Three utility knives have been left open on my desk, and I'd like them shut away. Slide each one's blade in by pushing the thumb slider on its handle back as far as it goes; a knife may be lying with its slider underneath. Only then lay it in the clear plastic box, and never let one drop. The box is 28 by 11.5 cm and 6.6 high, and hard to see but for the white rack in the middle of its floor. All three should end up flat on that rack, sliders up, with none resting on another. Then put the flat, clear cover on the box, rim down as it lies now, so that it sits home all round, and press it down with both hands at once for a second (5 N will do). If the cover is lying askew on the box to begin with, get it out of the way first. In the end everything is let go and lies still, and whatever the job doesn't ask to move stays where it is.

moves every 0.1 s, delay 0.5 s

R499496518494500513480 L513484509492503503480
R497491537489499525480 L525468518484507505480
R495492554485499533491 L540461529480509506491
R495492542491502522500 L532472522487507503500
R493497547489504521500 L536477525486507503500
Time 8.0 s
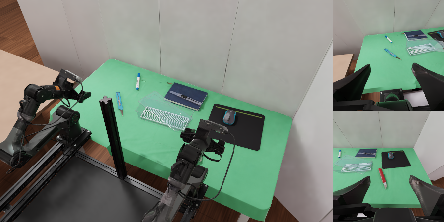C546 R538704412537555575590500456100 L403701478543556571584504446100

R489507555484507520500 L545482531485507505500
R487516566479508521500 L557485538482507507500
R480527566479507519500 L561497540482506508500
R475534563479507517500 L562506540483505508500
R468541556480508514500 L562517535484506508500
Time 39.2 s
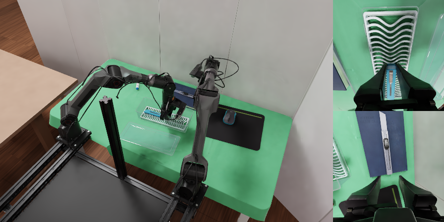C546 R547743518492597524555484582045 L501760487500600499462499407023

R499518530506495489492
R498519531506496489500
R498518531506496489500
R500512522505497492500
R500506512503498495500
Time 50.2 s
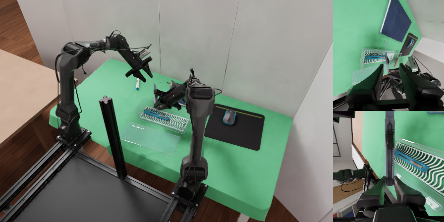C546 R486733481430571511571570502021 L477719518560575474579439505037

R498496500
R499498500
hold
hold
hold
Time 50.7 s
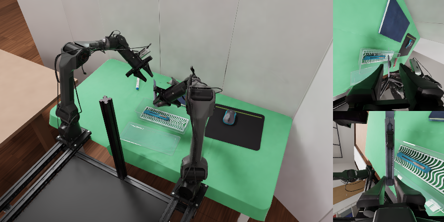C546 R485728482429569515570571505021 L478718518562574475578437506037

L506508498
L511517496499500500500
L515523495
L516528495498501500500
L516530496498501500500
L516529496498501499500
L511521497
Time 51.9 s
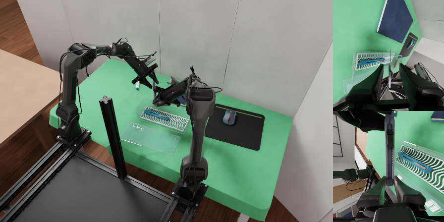C546 R485727482429569514570571506021 L485729515563573473577436507037

L500503500
L500502500
hold
hold
hold
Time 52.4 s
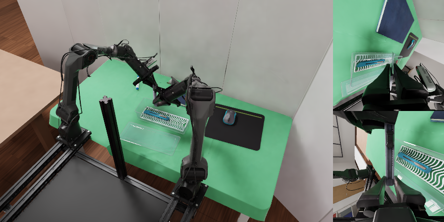C546 R485727482429569515570571506021 L486730515563573473577436507008

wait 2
L500500489
L501501478
L502500469
L503498466
R502501502 L503497463
R502501502 L503497463
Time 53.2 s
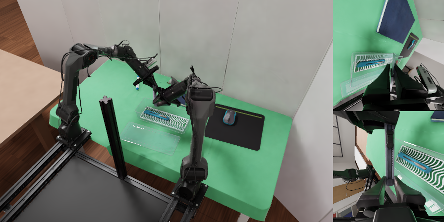C546 R485727482429569514570571506021 L486730514563573473577437507008

R502501502 L503497464
R502501502 L503497465
R502500502 L502497468498501499500
R501500502 L502497470
L501497480
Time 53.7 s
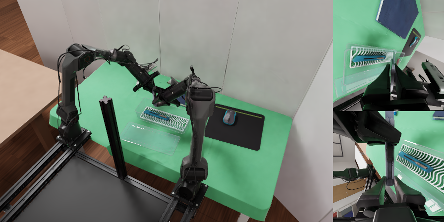C546 R485727481428568514569572506021 L487731504562574475578437507008

L501497482497501499500
R501500502 L501497482496503499500
L501496482496504500500
L496491494497504500527
L490486506497504500527
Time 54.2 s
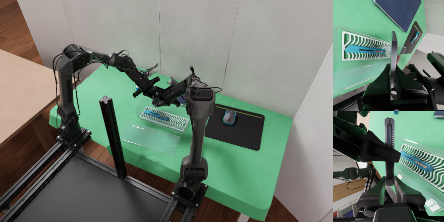C546 R485727481428568513569572506021 L487731495563575477577437507008

L478472513497504499514
R499500498 L468461525
R520510495508490489490 L475469523
R543520495518483478490 L486482513
R561526495525475469490 L494493506
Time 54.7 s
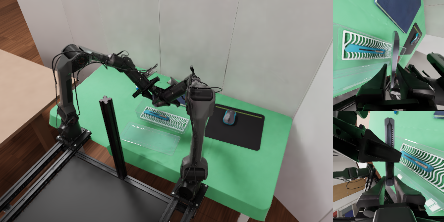C546 R485727482429569515570571506021 L487731493562574474578438508034

R569527495526472466490 L497496505
R570525493524470465490 L497496506
R569523491522468464490 L497496506
R568521489519466464490 L498496505
R568521488516465464490 L499497504
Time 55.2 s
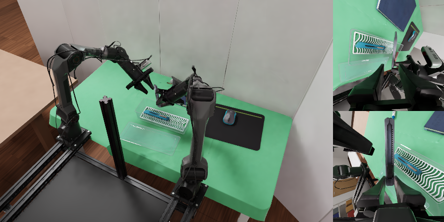C546 R495731482439577517578556527021 L479722498563573472577437508035

R567521487514463465490 L500498503
R566521487512463465490
R544515490507474476490
R523508494503486487490
R508503496500496495490
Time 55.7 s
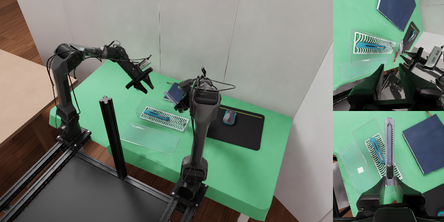C546 R520738481467591524572509568021 L479721499563573473577437507035

R503502496500499497490
R502502495
R501502495
R500502496
R500501498
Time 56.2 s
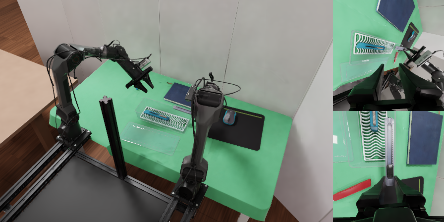C546 R538744478488595528541479589021 L479720500563573473577437507035

hold
hold
hold
R481500507499501501490
R464500514499502501490
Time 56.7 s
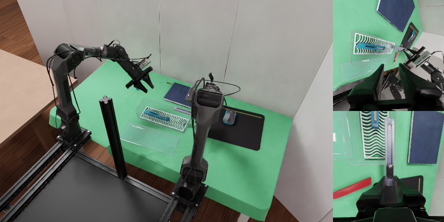C546 R539744477490596528539478589021 L479720500563573473577437507035

R452499519500504501490
R449500522500505500490
R468501517500504500490
R486502511
R499502506
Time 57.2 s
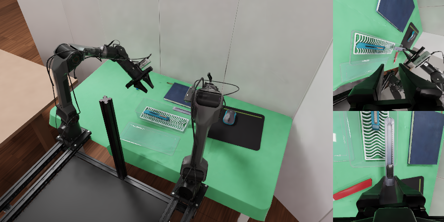C546 R534744478490596527540479589021 L479720500563573473577437507035

R502501505
R503501505
R503501505
R502501503
R501501502
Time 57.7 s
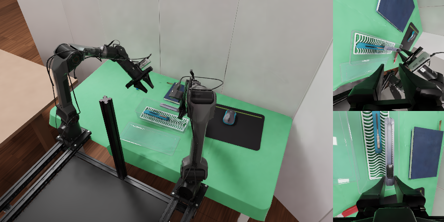C546 R521744482491596527543479588021 L479720500563573473577437507035

hold
hold
hold
hold
R502511499501501500490
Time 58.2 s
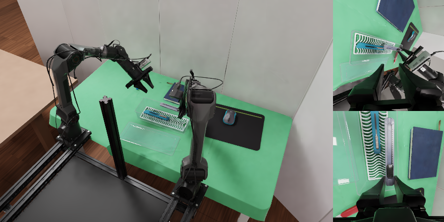C546 R521744483491596528543479588021 L479720500563573473577437507035

R502522498502501499490
R502532497
R501537495
R500531495
R500524496
R499516497
R499513497
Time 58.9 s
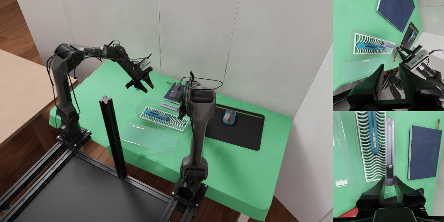C546 R521749484492595530544476587021 L479720500563573473577437507035

R499509496
R499506495
R499504494
R499504494
R499504494
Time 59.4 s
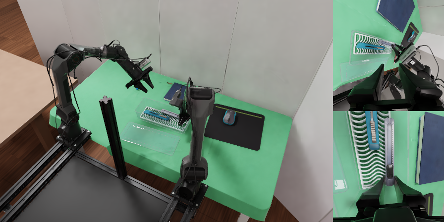C546 R522758484493595530544476587021 L479720500563573473577437507035

R499503495
R499502496
R500501497
R500501497
R500501497
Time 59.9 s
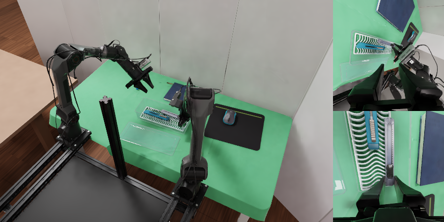C546 R522759484493595530544476586021 L479720500563573473577437507035

R500501498
R500501498
R500501498
R500501498
R500501498
R500501498
R500501498
R500501498
hold
R500501499499500500514
R500501499499500500507
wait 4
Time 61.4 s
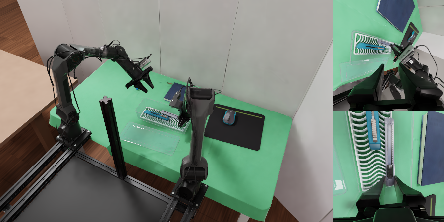C546 R522759484492595530544476587023 L479720500563573473577437507035

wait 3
R499481501
R499463501
R499440501
R500423507504501500500
R511443496500518503521
R520469481494534505521
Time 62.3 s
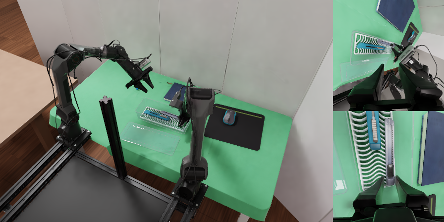C546 R522759483492595530544477587028 L479720500563573473577437507035

R526490470490546507510
R530498465488550506500
R529503462489552505500
R527506462489552504500
R526512461490552502500
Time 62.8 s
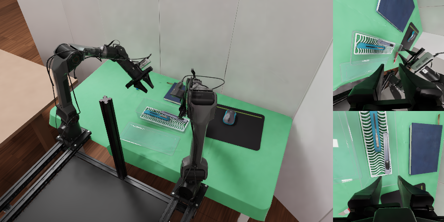C546 R523741480493597525553483583043 L479720500563573473577437507035

R525517461490552500500
R516510476495535499500
R509502492499518499500
R504496503503505499500
R502495505503501499500
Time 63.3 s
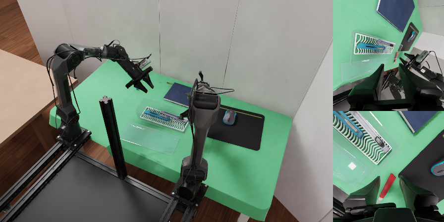C546 R534743463498600507596500530048 L479720500563573473577437507035

R502495505503501499500
R502495505503501499500
R502495505503500499500
R501496504
R501497503
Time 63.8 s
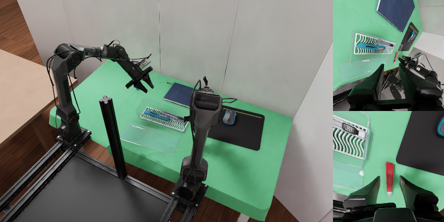C546 R539748454500600498600500492048 L479720500563573473577437507035

R500498502
R500499502
hold
hold
hold
hold
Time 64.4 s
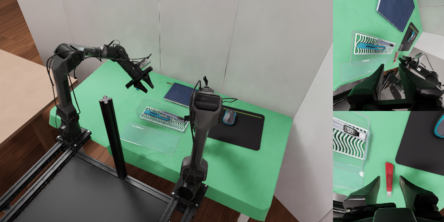C546 R539747455500600500600500492048 L479720500563573473577437507035

R501522509
R501544516501501500500
R501544513
R500534506
R499522499
R499517495
R499513494
R499510493
R499508493
R499507493
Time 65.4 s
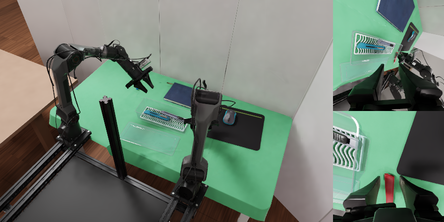C546 R540758460501600503600499491048 L479720500563573473577437507035

R499507493
R499507493
R499506495
R500504497
R500502499
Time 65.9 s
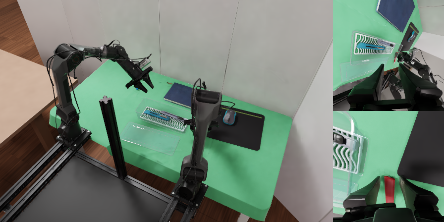C546 R540760460501600503600499492048 L479720500563573473577437507035

hold
hold
hold
R500500500500500500465 L494491481510514502508
R500500500500500500465 L489482462520529503508
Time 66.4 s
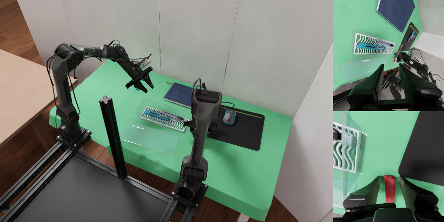C546 R540761459501600501600500491048 L479720500563573473577437507035

R500500500500500500480 L485474449527540504500
R500500500500500500488 L483470445529544503500
R498483501500500501488 L480470451530544503500
R495466502501500501488 L478470457530544502500
R482449509503501505490 L477470463530543500500
R470439516506502508490 L477469467530543499500
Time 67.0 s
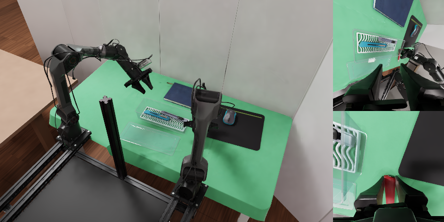C546 R540762459501600501600500491026 L477717493556578472578439486042

R452443524509502514490 L478468472531542496500
R440449527511502517490 L479467476531541493500
R430457529512502520490 L480467481532540490500
R425462529512502522490 L481466483532540488500
R423462527512502524490 L483468487533540488500
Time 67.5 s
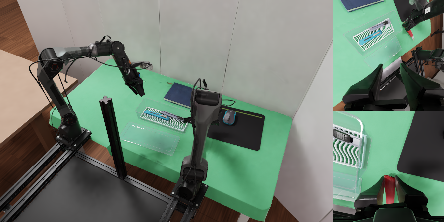C546 R537750461498600503599502489026 L468703472536591479544463418042

R422459525512502524490 L485470489534539489500
R423454522512501525490 L486476491535538491500
R423450520513501525490 L488481492536538492500
R425446516512500526490 L490497494535538497500
R426443512511500526490 L492511494534538501500
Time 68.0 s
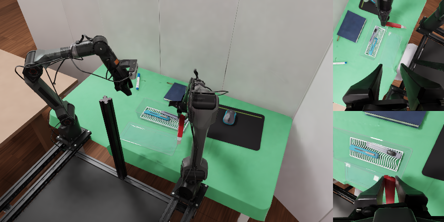C546 R514738470476596515596525488026 L460690464541591495491499400042

R427439508511499527490 L495526493534539504500
R428436504510499527490 L497534493533540505500
R451451503508499519490 L500536492533540500500
R474466502506499511490 L502536490533540496500
R489478502505499505490 L504534488532541491500
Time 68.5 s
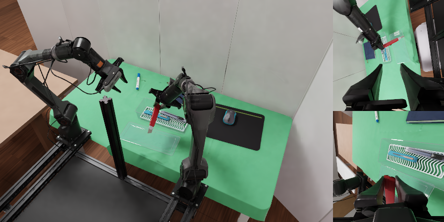C546 R482723477445579527580559489026 L453683460551585512439547436042

R494482502505499503490 L505533487532541488500
R496483503505499503490 L505520489521529490500
R496483503505499503490 L505508492510516494500
R496485502504499502490 L504500494502507496500
R497490501 L503500495500504498500
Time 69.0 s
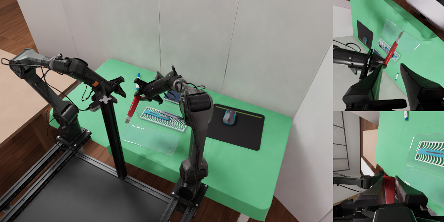C546 R465712478430565530566574492026 L451698457557580520419559496042

R498496500 L502501496500503498500
R498499498 L501501497
R499500498 L501501498
L501500498
hold
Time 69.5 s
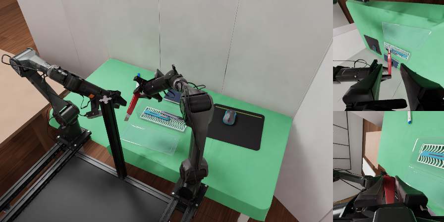C546 R464708479429562533565576495026 L451704456569570518428562532042

hold
hold
hold
L506506502
L513512504499499500500
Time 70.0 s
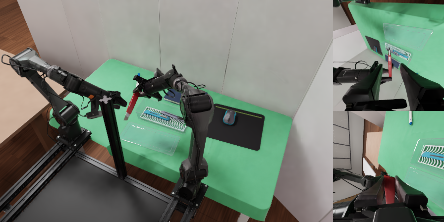C546 R464707479429562533565576496026 L452705455570569517430563534042

L518515506
L519518506499499500500
L520519506499499500500
L520519506
L514513504
L507507503
L502504502499499500472
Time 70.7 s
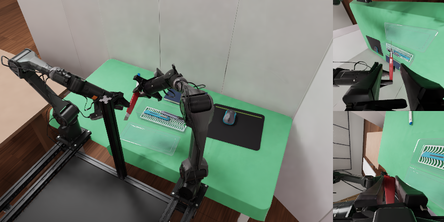C546 R464707479429562533565576496026 L456708456571568516431565532042

L501502502499499500472
L500503502499499501485
L500502502
hold
hold
